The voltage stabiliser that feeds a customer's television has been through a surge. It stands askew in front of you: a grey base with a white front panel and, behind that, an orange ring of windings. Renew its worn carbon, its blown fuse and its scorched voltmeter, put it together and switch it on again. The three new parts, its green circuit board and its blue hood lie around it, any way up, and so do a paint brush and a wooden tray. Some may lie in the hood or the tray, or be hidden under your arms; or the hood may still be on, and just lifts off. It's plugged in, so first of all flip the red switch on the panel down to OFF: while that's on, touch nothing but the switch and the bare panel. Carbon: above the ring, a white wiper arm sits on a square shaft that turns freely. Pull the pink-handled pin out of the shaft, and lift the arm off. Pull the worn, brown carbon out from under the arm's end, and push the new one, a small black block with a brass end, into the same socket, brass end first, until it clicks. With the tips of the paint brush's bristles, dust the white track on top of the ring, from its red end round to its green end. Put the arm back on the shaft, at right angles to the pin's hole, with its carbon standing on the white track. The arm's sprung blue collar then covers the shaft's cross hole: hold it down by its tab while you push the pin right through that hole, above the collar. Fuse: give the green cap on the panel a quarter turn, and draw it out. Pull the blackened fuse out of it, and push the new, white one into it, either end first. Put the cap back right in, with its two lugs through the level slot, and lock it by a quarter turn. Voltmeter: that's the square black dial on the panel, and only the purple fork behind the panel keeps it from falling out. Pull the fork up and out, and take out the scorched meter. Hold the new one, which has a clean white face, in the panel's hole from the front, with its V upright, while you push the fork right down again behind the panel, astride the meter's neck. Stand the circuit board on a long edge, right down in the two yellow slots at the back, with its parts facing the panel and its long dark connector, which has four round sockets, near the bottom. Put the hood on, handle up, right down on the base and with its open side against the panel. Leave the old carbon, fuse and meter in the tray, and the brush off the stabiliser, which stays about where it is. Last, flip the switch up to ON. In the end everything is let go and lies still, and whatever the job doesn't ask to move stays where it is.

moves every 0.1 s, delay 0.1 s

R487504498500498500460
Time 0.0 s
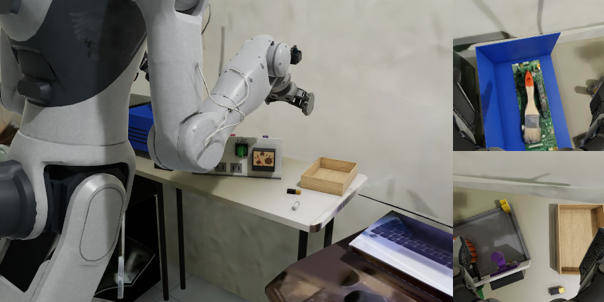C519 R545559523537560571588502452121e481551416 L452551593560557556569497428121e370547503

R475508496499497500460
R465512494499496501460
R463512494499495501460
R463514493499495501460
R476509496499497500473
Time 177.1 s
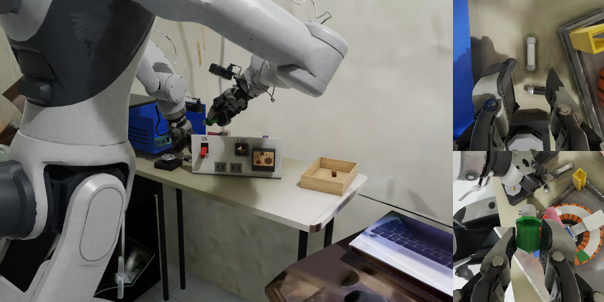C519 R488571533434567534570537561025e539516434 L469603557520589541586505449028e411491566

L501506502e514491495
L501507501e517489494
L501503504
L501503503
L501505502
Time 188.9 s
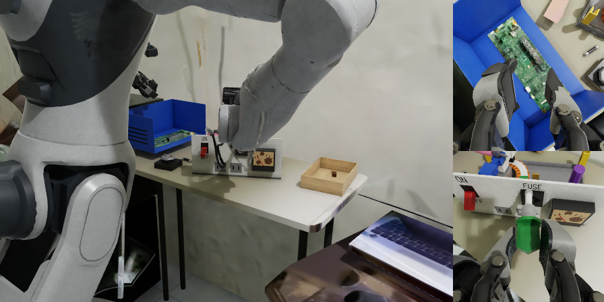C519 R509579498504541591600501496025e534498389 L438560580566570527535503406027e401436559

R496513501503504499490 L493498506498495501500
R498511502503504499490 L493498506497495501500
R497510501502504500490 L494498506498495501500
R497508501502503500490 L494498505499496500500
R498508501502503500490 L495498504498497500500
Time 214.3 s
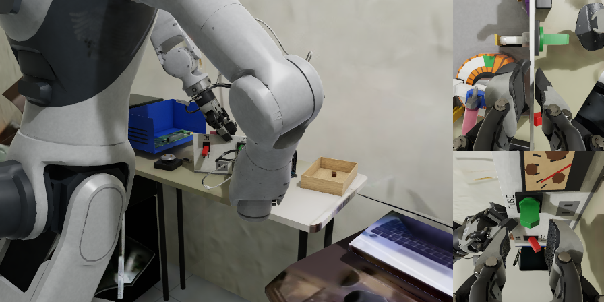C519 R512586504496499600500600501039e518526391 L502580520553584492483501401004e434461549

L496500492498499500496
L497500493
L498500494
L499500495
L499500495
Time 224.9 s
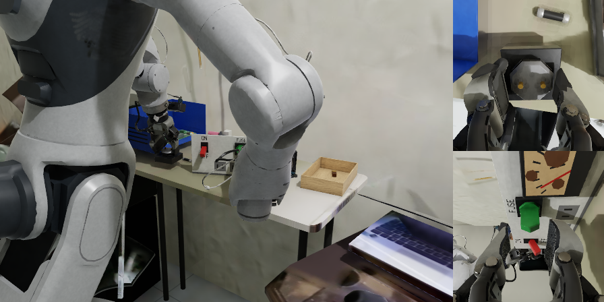C519 R511586504496499600505600501039e518525390 L456595538517594529589498455044e416476565

R500486493501501484500 L512466501494508494490
R500487493501501486500 L513464501494508493490
R499490494500500488500 L511469500495507494490
R499489495500500486500 L514470500493509493490
R499487495501501483500 L517469499491512491490
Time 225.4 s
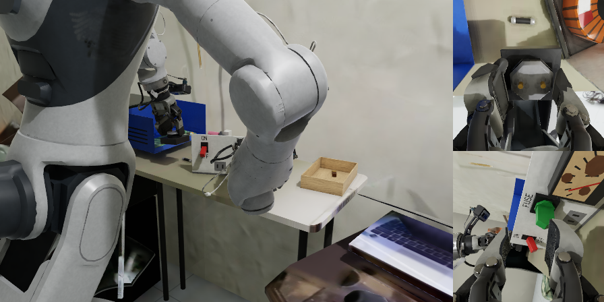C519 R511580501496499600532595502039e518521386 L463579537531594514580482443044e407462568

R498486495502501482540 L517472502492512490490
R498487496501501482540 L516477501492511491490
R499489498501501482540 L514482500492511492490
R498489499501500481522 L516484502492511492490
R498491501501500481510 L515486502492510492490
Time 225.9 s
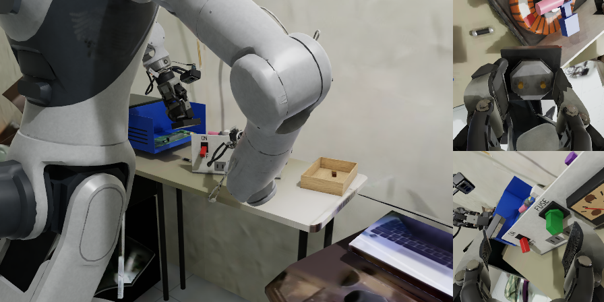C519 R510574500497498600562578503090e518518383 L471568537546588490561460432044e397454569

R498491503502501482500 L516487502492510492490
R498491503502501482500 L515487501491511492490
R497491503501501482500 L515487502492511492490
R497491504501501482500 L515488502492510492490
R497491504502500482500 L516489500491510492490
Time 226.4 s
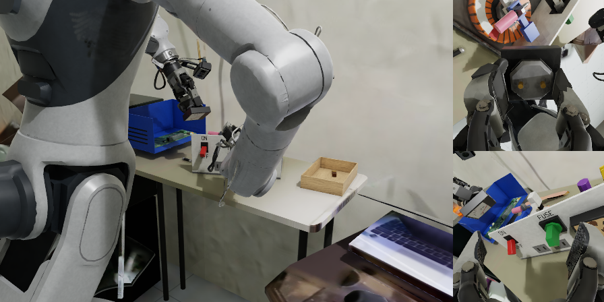C519 R509570502498497600585553503092e518517382 L479561536554577467540442429044e393455570

R497491503502500482500 L516489499492510492490
R498492503501501484500 L513490500493509493490
R499494502501500489500 L509493499495507495490
R498494502501500487500 L505498500497503498490
R499493503501501483500 L502500499
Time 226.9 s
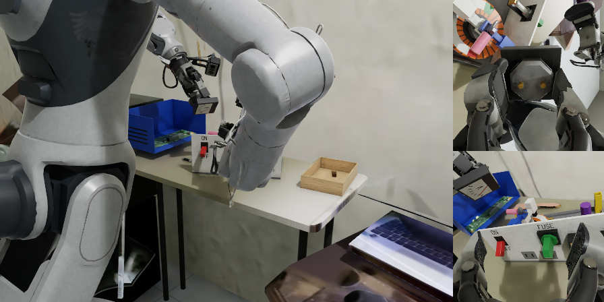C519 R508568503497497600596528504092e519516382 L485557537556567452524431431044e394458571

R498493503501500489500
R498495502501500491500 L500500498
R499494502501500487500 L500500497
R498494503501500488500e506496503 L500500497
R498494503501500488500
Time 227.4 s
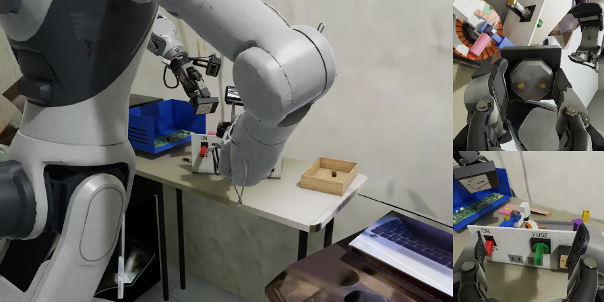C519 R507565504498496600600506503092e519515382 L485557537556567452524431432044e394459571

R497493503501500486500
R498494503501500488500
R499497502500500495500
hold
hold
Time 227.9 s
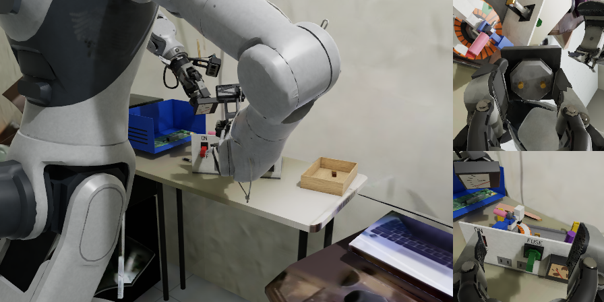C519 R507563506497495600600491502092e520515383 L485557536556567451524431432044e395459571

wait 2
R499497505501504494500 L508498499497497505490
R497495510502508488500 L516496498494495511490
R494493513503509487500 L521494498493495513490
R494493513502510487500 L522494498493495513490
R494492514502510487500 L522495498492494513490
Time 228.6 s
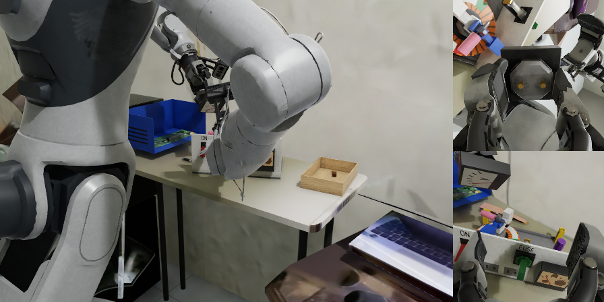C519 R506562510509493599595472489092e517520384 L491555535547571448541430442044e402459569

R494492514503510488500 L522495497492494513490
R495492514503510488500 L522495498492494514490
R495494513502509488500 L521494498493495513490
R496496509502506493500 L514496499496497507490
R497498507502505494500 L511497499497497506490
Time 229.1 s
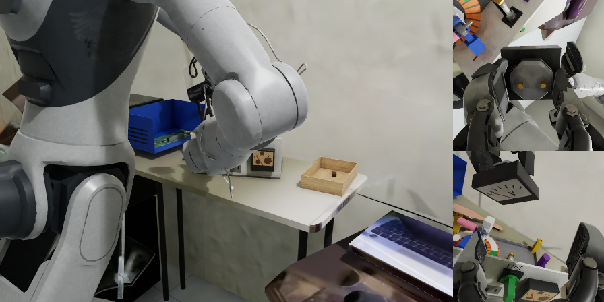C519 R504558515522486597585454474092e511529388 L501552533537573443560434455044e414462565

R498498507501506492500 L510498500496496508490
R497498507501505493500 L512497499496497507490
R497498506501504495500e479512500 L509498500497498505490
R499500504500502497500e478509496 L505499500498499503490
R500501503500504497500
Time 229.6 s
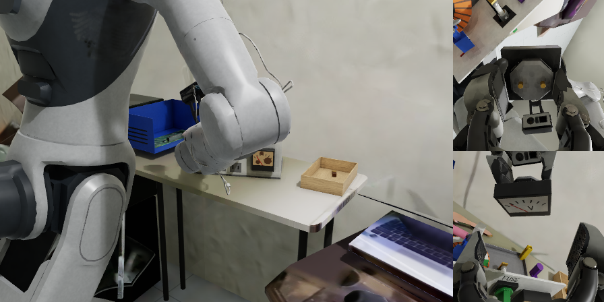C519 R503557518527482595577445467092e505534390 L505551532532573440569439461044e419464563

R500500504500505495500
R498498505501505494500
R498497506501505494500e475512503
R498499505501503496500e474510500
R501502501
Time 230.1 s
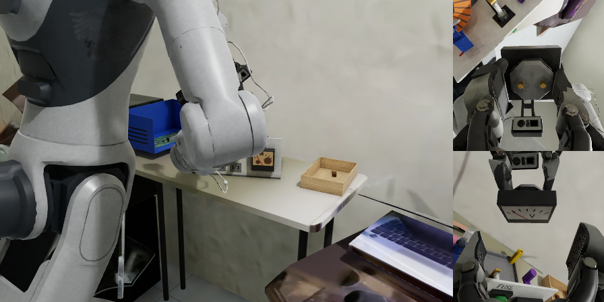C519 R503555521532478592568438461092e498538391 L505551532532573440569439462044e419464562

R500503499
hold
hold
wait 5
R502497509500500501493
R503495516500500502493
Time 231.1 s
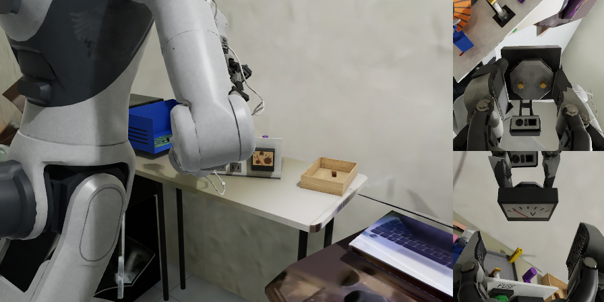C519 R503556521532478592569438461090e494539391 L505551532532573440569439462044e419464562

R504494513500501501495
R503495511e490506506
R503496511e489506505
R505496510
R503498506
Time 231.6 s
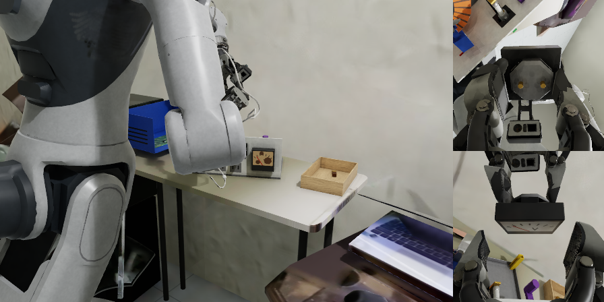C519 R504555527533479592569439461086e492542394 L505551532532573440569439462044e419464562

R503497505
R503498506
R503497507
R503497508
R503498507e495503505
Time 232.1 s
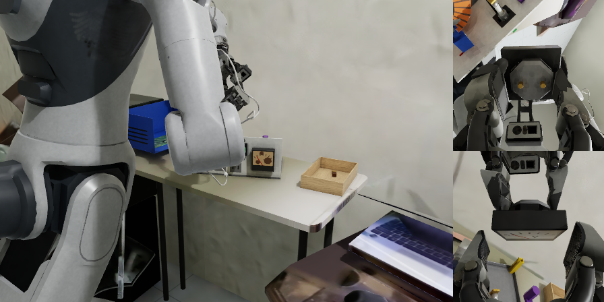C519 R505554530533479592569439461086e491543396 L505551532532573440569439462044e419464562

R502499504e495502503
R502499501
R500500500500500501460
R500500500500500501460
R500500500500500501460
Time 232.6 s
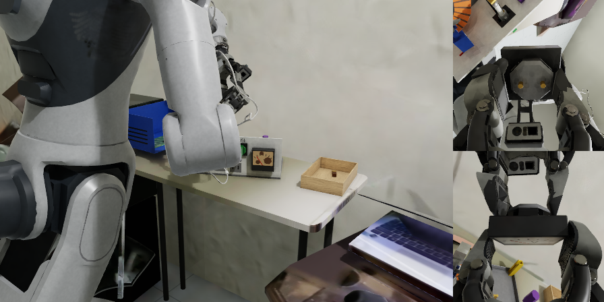C519 R506553531534479592569439461069e490543397 L505551533532574440569439462044e419464562

R500500500500500500460
R500500500500500500460
R500500500500500500460
hold
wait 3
L500500500500500500516
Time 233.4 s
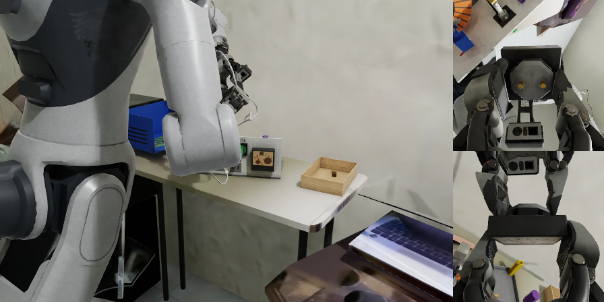C519 R506553531534479592569439461069e490543397 L505551533532574440569439462044e419464562

L500500500500500500516
L500500500500500500515
hold
hold
hold
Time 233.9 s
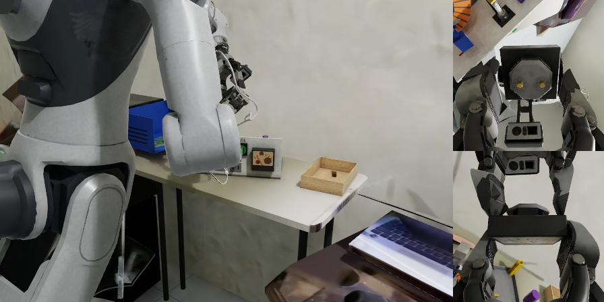C519 R506553531534479592569439461069e491543396 L505551532532573440569439462059e418463563

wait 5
R501504493 L496492507
R502510486500500501490 L493484514
R510515477496500506490 L492479519
R516515471492499510490 L491480518
R512507479495499507490 L494488511
R513507480495499507490 L498496505
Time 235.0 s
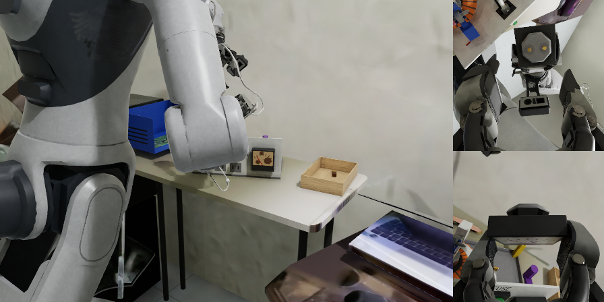C519 R510559521535488593575445464069e494537388 L502543539532573440569439462059e415460564

R516509475493499511490
R516507476493500509490
R515508476493499509490
R517510473492499511490e526468481
R515508476493499508490e525470485
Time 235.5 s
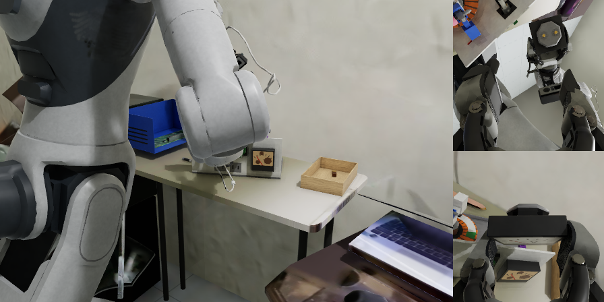C519 R518564509535506593586458470069e500526379 L502543539532573440569439462059e415459564

R514509476493498508490
R516512473492499511490
R515510476493499509490
R513512476493499508490
R514516473493499510490
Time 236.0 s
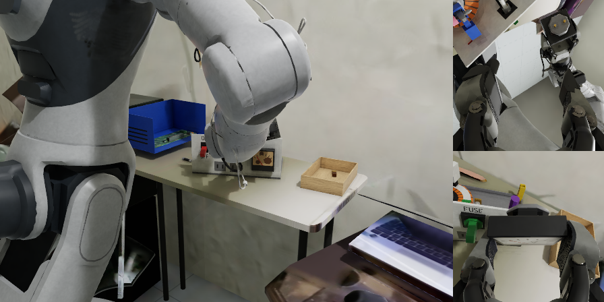C519 R526570497532523592592470476069e510511373 L502543539532573440569439462059e415459564

R513516474493499509490
R514519474493499509490e521470501
R513522473492499510490e520472503
R513524473492498509490
R513523474493498509490
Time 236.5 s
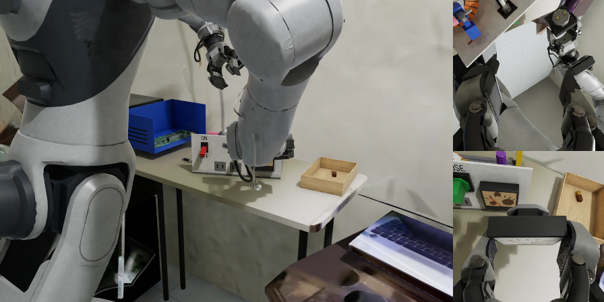C519 R532579485524539589597486480069e517499372 L502543539532573440569439462059e415459564

R513522475493499507490
R511518480494500506490
R508514484496500505490
R506509489497500503490
R505508491498500503490
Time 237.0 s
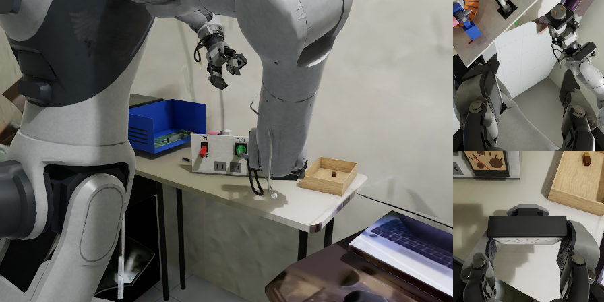C519 R536587475519549585598495481069e519494372 L502543539532573440569439462059e415459564

R505507492498500503490
R505507492498500502490
R504505494498500502490
R504505495
R504505495498500501490
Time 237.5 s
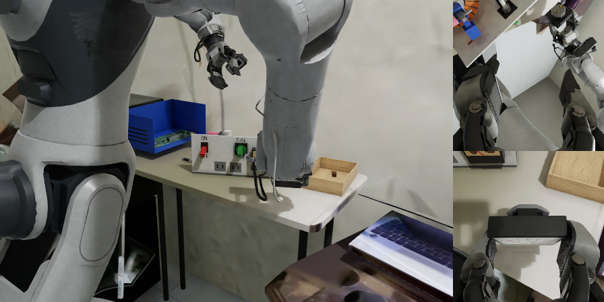C519 R537590472517552584598498481069e520493372 L502543539532573440569439462059e415459564

R503505495498500502490
R503504496
R502502497
hold
hold
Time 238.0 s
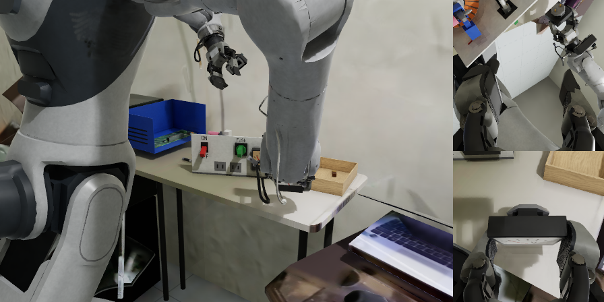C519 R538591470516554583598500481069e520493373 L502543539532573440569439462059e415459564

hold
hold
R500508501
R500515501
R502516501
R504509502501500500490
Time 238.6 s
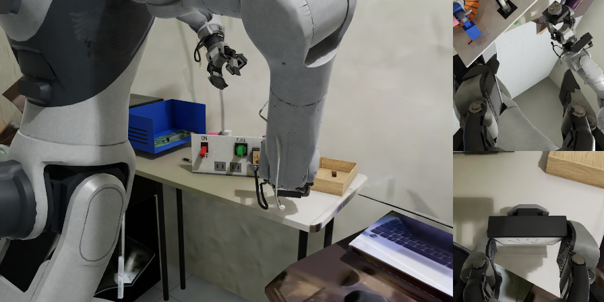C519 R538596470515554583598500482069e521495374 L502543539532573440569439462059e415459564

R503507502
R502507501
R501507501
R502507501
R502505501
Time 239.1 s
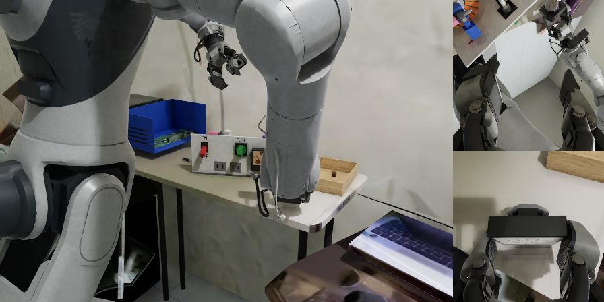C519 R538599471515553583598501482069e519500374 L502543539532573440569439462059e415459564

R502505501
R501506500
R501504500
R501502500
hold
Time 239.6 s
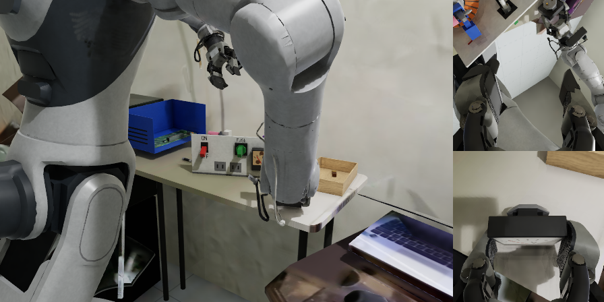C519 R538601471515553583598501481069e518502374 L502543539532573440569439462059e415459564

R500501500500500500515
R500500500500500500515
R501500500500500499514
hold
hold
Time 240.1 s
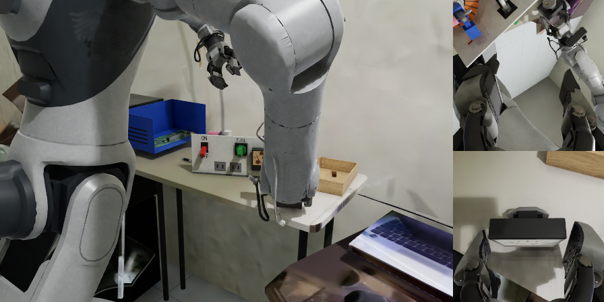C519 R538601471516553583598500482084e518501374 L502543539532573440569439462059e415459564

hold
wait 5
R499491493 L504506497505505497490
R498482487 L508512494511509494490
R492473488 L511514491512511494493
R488468493 L510513491512511494500
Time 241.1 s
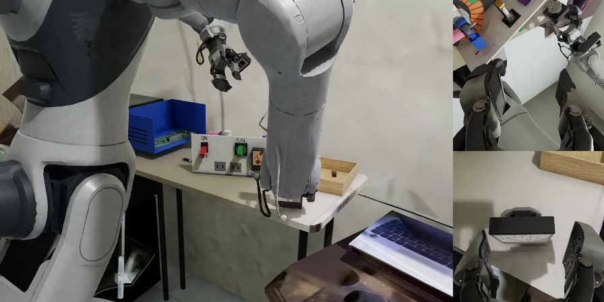C519 R540594468518552584598499480084e519496373 L504547537530578446561440448050e418459562

R487478497499498502500 L508509494508507496500
R488483506e477499483 L506508495507507497500
R487482518e476508484 L508510495508508496500
R490475526 L508509494508508495500
R489485530 L508509494508508495500
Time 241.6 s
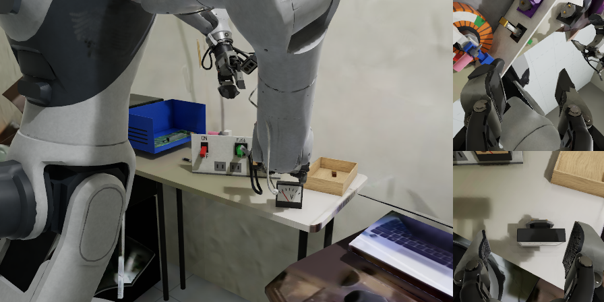C519 R533584473516553583598500481084e516491370 L508551535530583454548445432050e423459558

R486496533e513515512 L507509494509508496500
R483501537500498500500e519518518 L507510493509508496500
R486500539 L508510493508508495500
R486500540 L508511493508509495500
R488499537 L507510494508508496500
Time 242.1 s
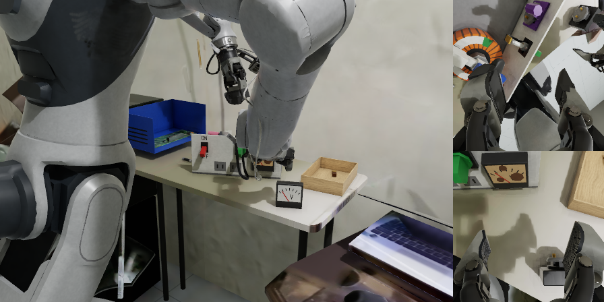C519 R527585488516555582598500481084e520500375 L512556533531588463533453418050e428458554

R493502537501499499500 L509512493510509495500
R496508537 L511513492512511494500
R500511535 L510515489513513494500
R501511532 L511515490513513494500
R502506519 L510515490512512494500
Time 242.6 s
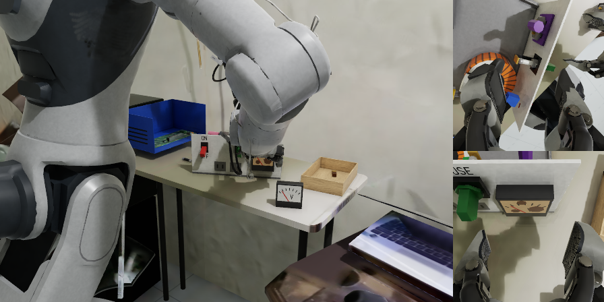C519 R525590504516554583598498483084e516516380 L517563529534591476511470405050e434458548

R501501508 L511515490512512493500
L506509493507507496500
L504508493506506497500e503507498
L507509496508507496500e503509499
L507510491507508496500
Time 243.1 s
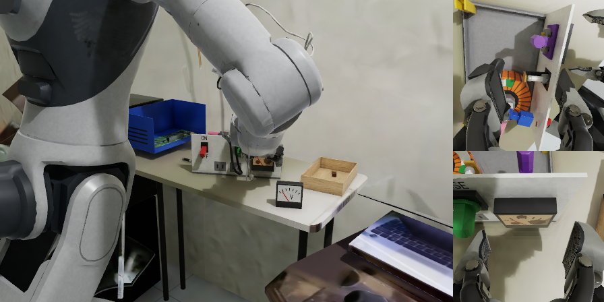C519 R525590506516554583598499482084e515520383 L521568527539591486495487401050e438460544

L504506493504504498500
L503505496503503498500
L503505497503504498500e500509503
L503506495504505498500e500510504
L504505494503504498500
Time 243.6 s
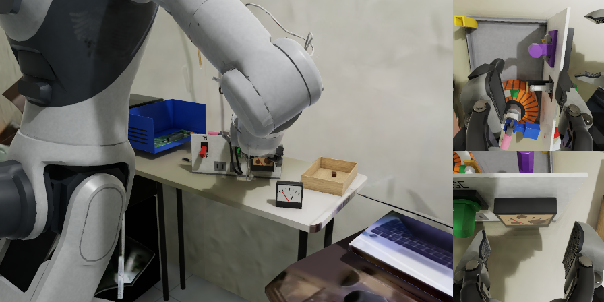C519 R525590506516554583598499482084e515520383 L523571525541590490486495401050e439462543

L505505495504504498500
L504505496503503498500
L502503498e499507504
Le497506505
hold
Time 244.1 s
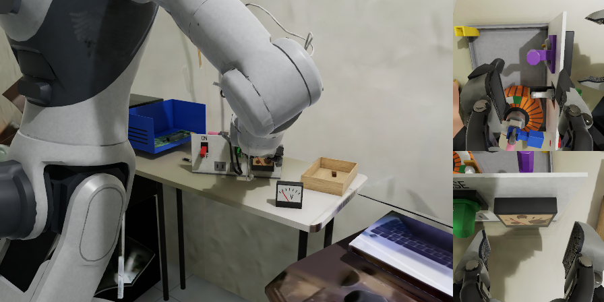C519 R525590506516554583598499482084e515521383 L525573524543590492482500402050e440465543

hold
hold
hold
R500503506504500500493 L502504500500500500478
R500507512507500500493 L504509500500500500478
R501509513507500500495 L505512498500500501485
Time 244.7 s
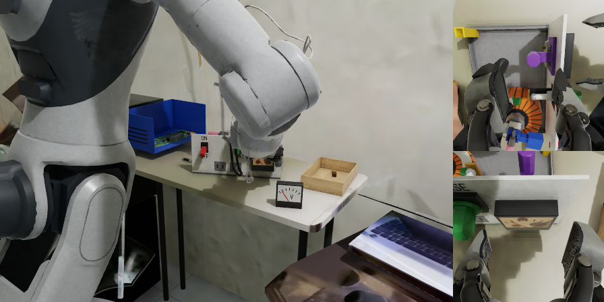C519 R525591508515550585598500483078e514523384 L526574524544590492482500402031e440467543

R502507512506500500500 L504512498
R502503507504501500500 L503507498e499514504
R501503507503501500500 L502507499e497515506
R500503508504500499500 L504507497
R501504508504500499500 L503508498
